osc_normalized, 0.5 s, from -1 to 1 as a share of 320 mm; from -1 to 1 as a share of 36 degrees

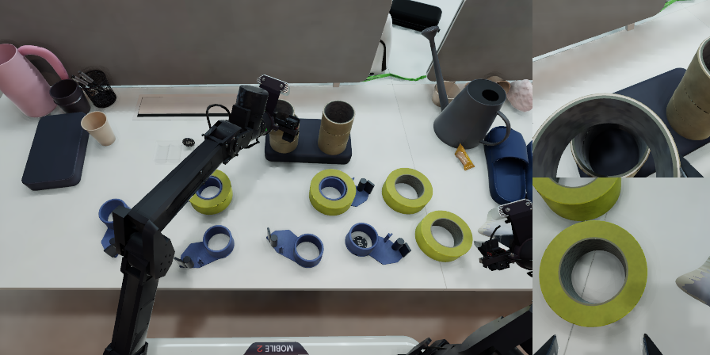R 244 -477 141, 56 16 -81, 26 -97 -2, 51. L 564 -16 208, 73 -41 -55, -49 -87 0, 85. Camera -8 -1 849, 51 2 -86, 0 -100 -2

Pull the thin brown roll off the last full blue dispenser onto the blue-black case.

[0.000, 0.000, 0.000, 0.000, 0.000, 0.000, -0.18, 0.086, -0.049, -0.073, 0.005, 0.003, -0.001, -1.00]
